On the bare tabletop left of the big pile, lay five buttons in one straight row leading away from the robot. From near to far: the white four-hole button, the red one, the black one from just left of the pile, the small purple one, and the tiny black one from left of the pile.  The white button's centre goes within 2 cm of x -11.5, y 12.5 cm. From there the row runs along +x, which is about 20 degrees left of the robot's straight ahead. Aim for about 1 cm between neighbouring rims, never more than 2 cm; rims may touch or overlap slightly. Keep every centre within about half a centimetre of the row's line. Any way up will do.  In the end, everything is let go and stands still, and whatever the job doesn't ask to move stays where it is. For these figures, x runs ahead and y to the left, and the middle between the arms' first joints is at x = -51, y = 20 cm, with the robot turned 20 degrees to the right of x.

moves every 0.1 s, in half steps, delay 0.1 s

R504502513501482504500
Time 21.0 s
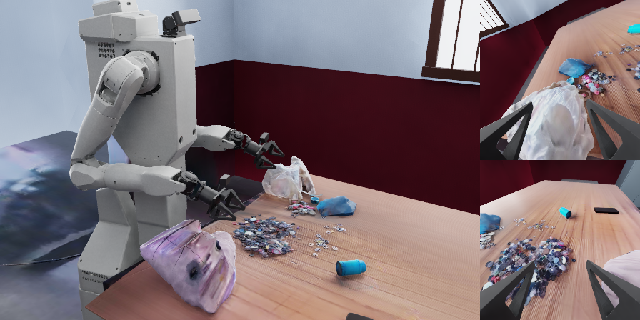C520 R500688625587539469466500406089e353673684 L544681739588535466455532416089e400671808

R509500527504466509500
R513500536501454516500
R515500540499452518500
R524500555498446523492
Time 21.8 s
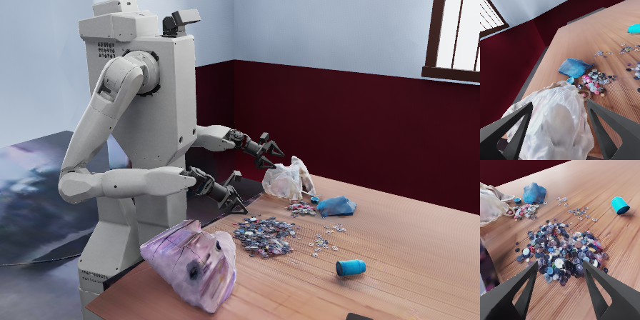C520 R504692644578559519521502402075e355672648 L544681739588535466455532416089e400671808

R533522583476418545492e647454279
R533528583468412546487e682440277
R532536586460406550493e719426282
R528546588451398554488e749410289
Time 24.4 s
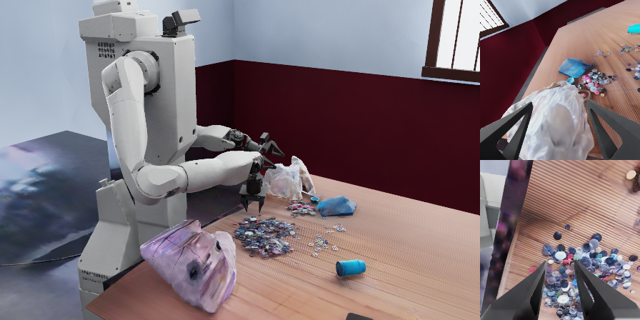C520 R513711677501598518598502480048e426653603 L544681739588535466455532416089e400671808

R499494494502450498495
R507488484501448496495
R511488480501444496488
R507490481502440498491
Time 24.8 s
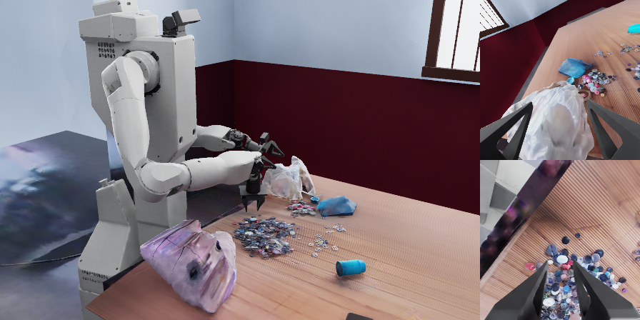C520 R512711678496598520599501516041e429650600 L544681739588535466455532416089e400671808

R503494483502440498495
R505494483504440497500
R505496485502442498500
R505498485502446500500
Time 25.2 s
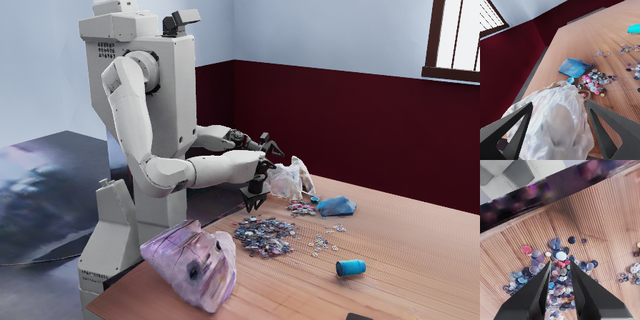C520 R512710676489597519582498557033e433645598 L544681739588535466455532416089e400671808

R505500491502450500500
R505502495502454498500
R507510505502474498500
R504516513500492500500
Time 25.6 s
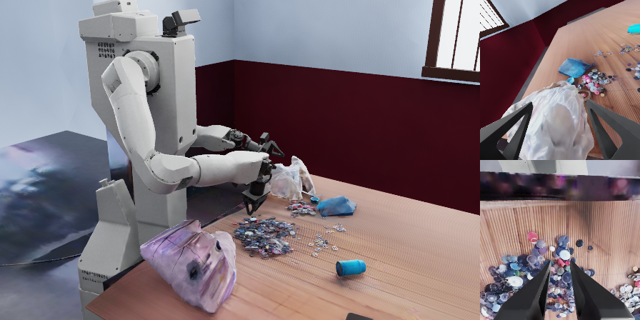C520 R512711674483597516559497580033e437643597 L544681739588535466455532416089e400671808

R504518511e515496505
R500518512e513496504
R503512506
R511502502
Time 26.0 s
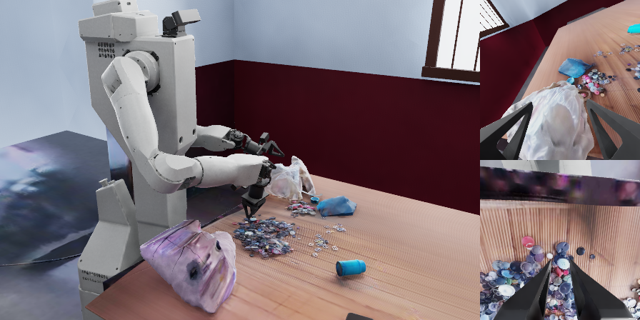C520 R510716676482597515557498582033e439643599 L544681739588535466455532416089e400671808

R509498503
R505498503
R505498503
R505498503
R504498501
hold
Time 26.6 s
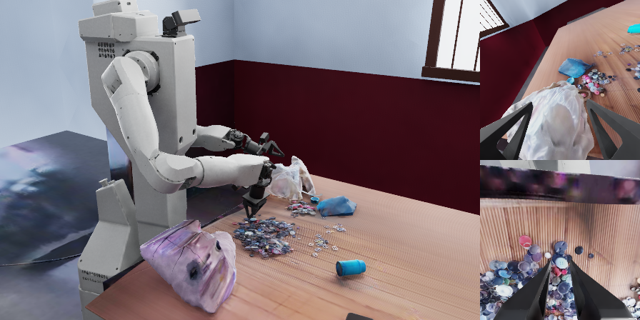C520 R511716676482597516557498582033e439643599 L544681739588535466455532416089e400671808

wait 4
R502502502504490497505
R505504505505480495505
R502506502507474495500
R498508500508474497500
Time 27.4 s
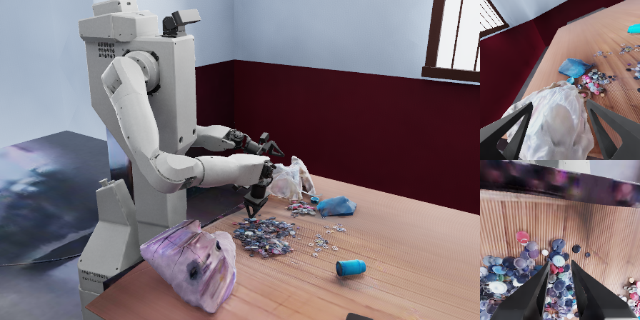C520 R513716677484597517551493586037e440643599 L544681739588535466455532416089e400671808

R496514499504484499500
R497516496
R497516496
R496514503
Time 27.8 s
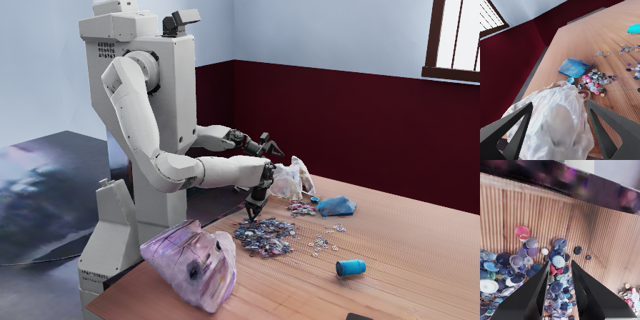C520 R513717676483597518543491590037e440642599 L544681739588535466455532416089e400671808

R494514503
R494512503
R492510503500498502480
R494506503500498500480
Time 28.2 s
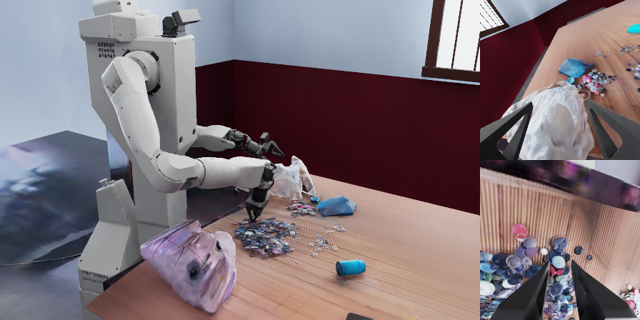C520 R514719676484597518543491590033e440643599 L544681739588535466455532416089e400671808

R494504503500500500489
R494504503
R494504503
R494504503
R494494503500500500506
R494482503
R497470507
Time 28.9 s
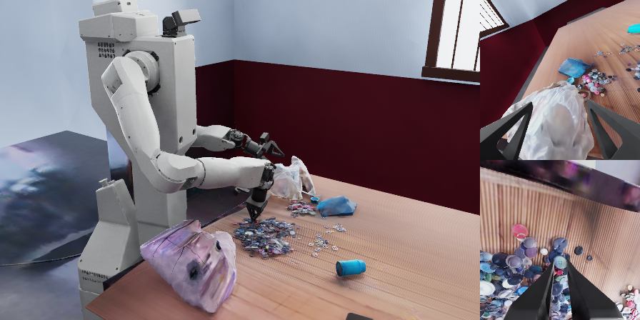C520 R514718676484597518543491590020e440643599 L544681739588535466455532416089e400671808

R500462510
R503472504
R506484497
R500500500
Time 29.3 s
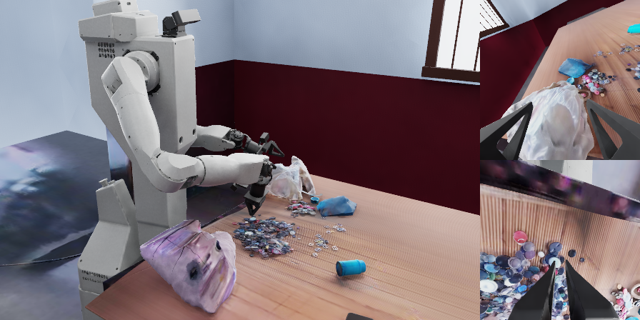C520 R512715679483597518542490590017e440642599 L544681739588535466455532416089e400671808

R500500500
hold
R502496500
R502482489494524503513
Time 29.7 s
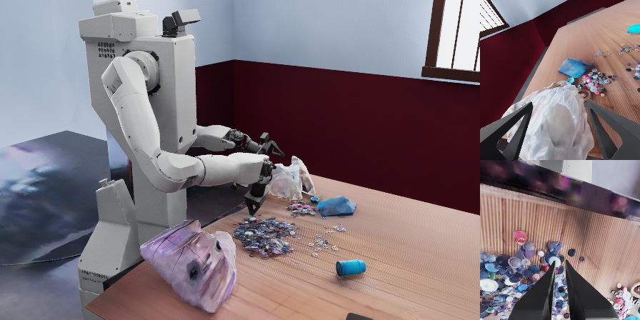C520 R512715679484597518543491590017e440642599 L544681739588535466455532416089e400671808

R502466479489548508513
R501470473490560510514
R500488465488560512508
R495512483493536507505
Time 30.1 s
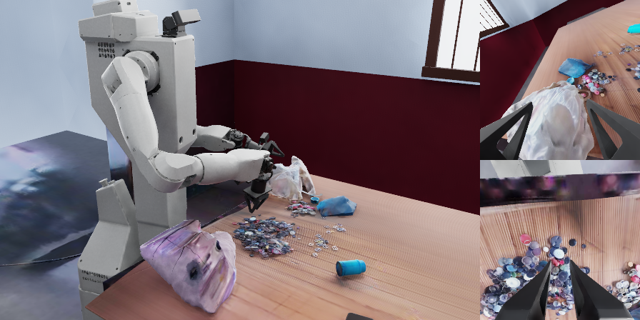C520 R514710676485597516570499571034e439642598 L544681739588535466455532416089e400671808

R492524503499510504500
R494524511e507500505
R498520511e513496504
R503510508
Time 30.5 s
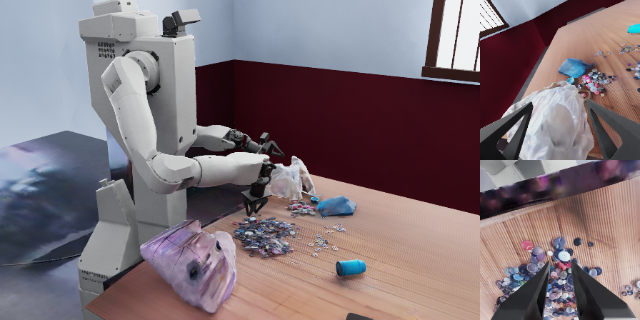C520 R510715675482597516576503565036e438643598 L544681739588535466455532416089e400671808

R511500504
R509498503
R504498501
R504498501
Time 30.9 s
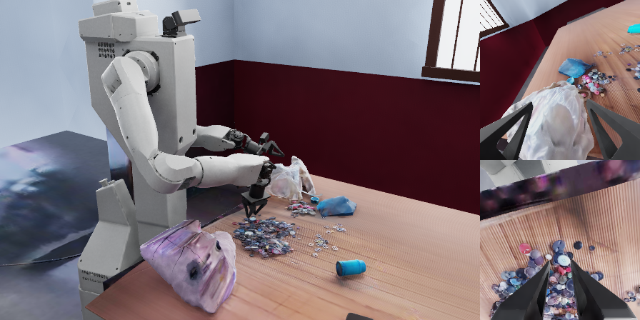C520 R511715676483597516576503564036e439643599 L544681739588535466455532416089e400671808

R502498502
R502498502
R504498501
R502498502
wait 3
R501508504508500488500
R503514508518500476500
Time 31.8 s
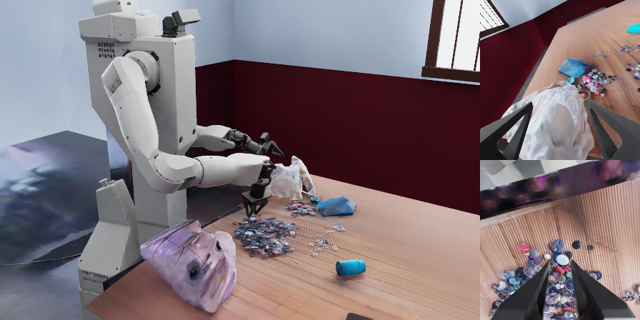C520 R513715677485597518577501564036e438643598 L544681739588535466455532416089e400671808

R496520499513500483500
R481526487
R489522494
R496514503
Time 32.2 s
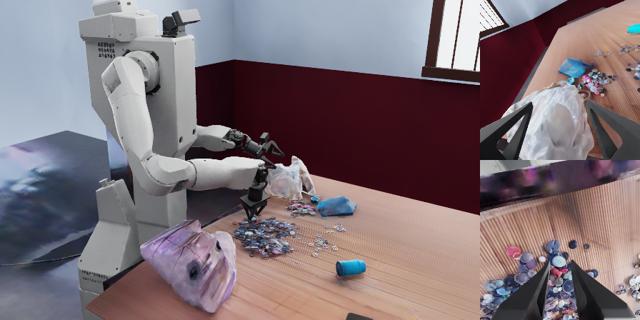C520 R513718677494597524577489563036e433644596 L544681739588535466455532416089e400671808

R499512504
R498512500
R498508500500498502481
R496506501500498502481
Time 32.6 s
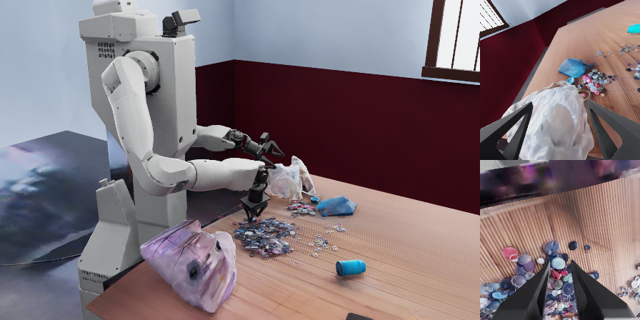C520 R513719677494597525577489563032e433644597 L544681739588535466455532416089e400671808

R496504503500498500490
R496502501500500500494
R494502503500500500494
R496502503500500500494
R496492501500500500504
R496482501
R497470505
